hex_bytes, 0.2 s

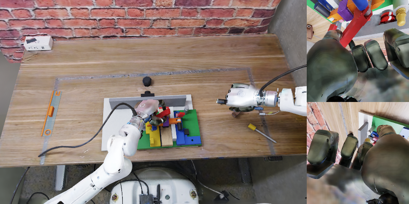R 293 889 474, -25 97 6, 85 25 -46, 27, tips 41 -142 239, 43 -177 239, 32 -140 150, 53 -143 142, 67 -149 120. L 49 959 473, 63 76 15, -18 -5 98, 20, tips -5 151 235, -6 184 235, 4 149 142, 22 154 132, 41 162 118. Camera 1123, 0 88 48, 100 0 0

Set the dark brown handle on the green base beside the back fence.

800800800800800800B178008008008008008008008008008008008008008008007FF7F88557F789380EFFF800800800800800800800800800800800800800800800
